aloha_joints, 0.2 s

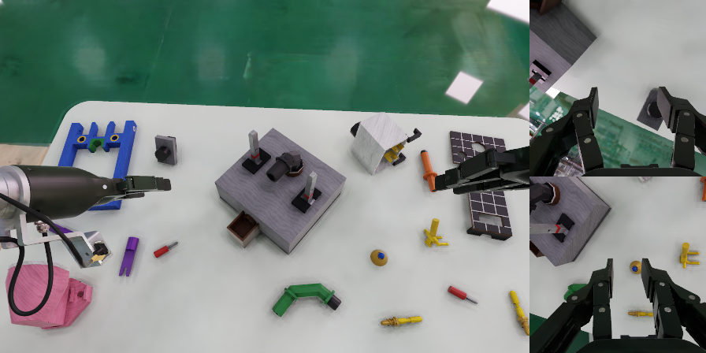R joints 127 -33 -82 71 -75 -79 106, 463 -259 223, 26 36 -90, 0 -93 -37, 29. L joints -89 32 61 -84 95 50 66, 508 227 118, 45 -38 -81, -1 91 -42, 60. Camera 238 -3 651, 49 4 -87, 2 -100 -3
[-1.545, 0.565, 1.072, -1.460, 1.657, 0.880, 1.159, 0.63, 2.210, -0.579, -1.439, 1.244, -1.315, -1.373, 1.858, 0.31]

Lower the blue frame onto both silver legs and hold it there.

[-1.678, 0.635, 1.129, -1.459, 1.774, 1.034, 1.136, 0.63, 2.210, -0.579, -1.439, 1.244, -1.315, -1.373, 1.858, 0.32]
